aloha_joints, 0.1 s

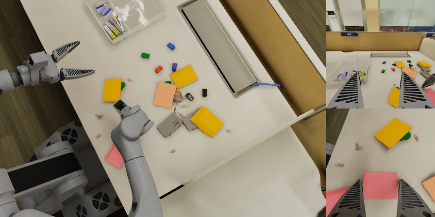R joints 16 -40 -90 -120 13 -61 56, 378 -6 17, -6 22 -97, 97 25 0, 108. L joints 128 -2 -8 -164 -6 18 -5, 341 258 200, 93 0 -36, 0 -100 0, 119. Camera 364 -300 1330, 12 21 -97, 88 -48 0
[2.230, -0.042, -0.144, -2.865, -0.101, 0.308, -0.085, 0.99, 0.285, -0.696, -1.566, -2.090, 0.223, -1.059, 0.981, 0.90]

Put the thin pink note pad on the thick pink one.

[2.230, -0.042, -0.144, -2.865, -0.101, 0.308, -0.085, 0.99, 0.301, -0.700, -1.587, -2.092, 0.253, -1.054, 0.952, 0.79]
